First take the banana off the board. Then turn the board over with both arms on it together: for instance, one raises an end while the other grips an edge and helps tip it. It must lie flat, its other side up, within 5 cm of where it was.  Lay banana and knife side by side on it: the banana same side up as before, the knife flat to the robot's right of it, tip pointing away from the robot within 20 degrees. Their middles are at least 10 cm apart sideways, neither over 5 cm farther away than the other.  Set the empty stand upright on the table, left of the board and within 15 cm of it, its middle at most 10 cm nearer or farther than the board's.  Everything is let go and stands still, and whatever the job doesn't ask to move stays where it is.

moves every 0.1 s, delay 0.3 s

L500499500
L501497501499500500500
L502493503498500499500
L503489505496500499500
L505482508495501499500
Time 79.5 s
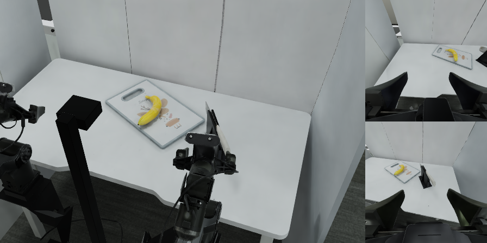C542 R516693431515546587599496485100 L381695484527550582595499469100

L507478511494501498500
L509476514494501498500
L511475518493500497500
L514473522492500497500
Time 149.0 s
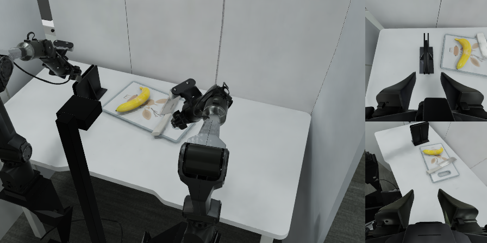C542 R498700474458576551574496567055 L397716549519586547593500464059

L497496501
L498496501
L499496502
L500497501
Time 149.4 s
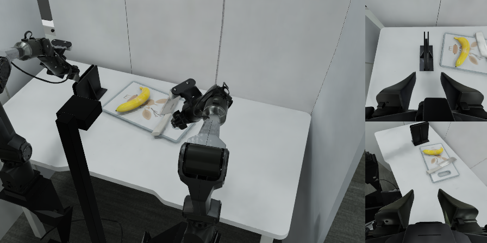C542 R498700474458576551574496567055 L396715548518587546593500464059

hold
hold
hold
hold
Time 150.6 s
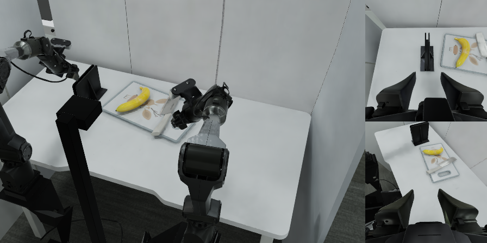C542 R498700474458576551574496567055 L396713548518586547593500464059

hold
hold
hold
hold
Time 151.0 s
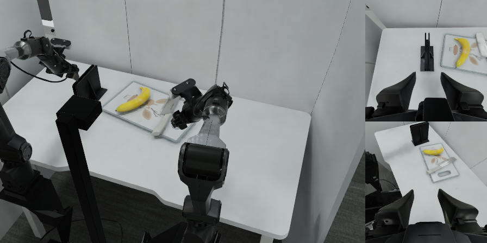C542 R498700474458576551574496567055 L396713548518586547593500464059

done
